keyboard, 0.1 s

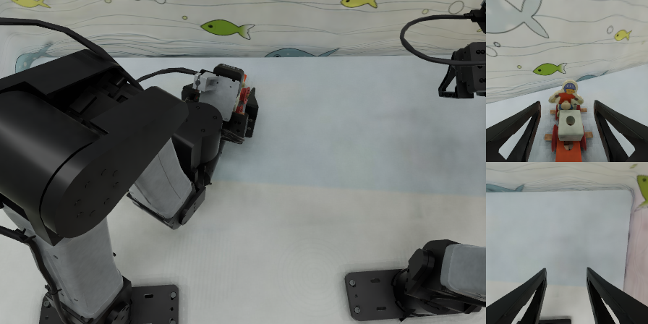R 353 428 314, -1 96 29, 100 0 4, 58. L -9 502 358, 27 21 94, 96 2 -28, 78. Camera 574, 3 92 40, 100 -3 0

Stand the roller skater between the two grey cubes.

L> a3 r4 s10
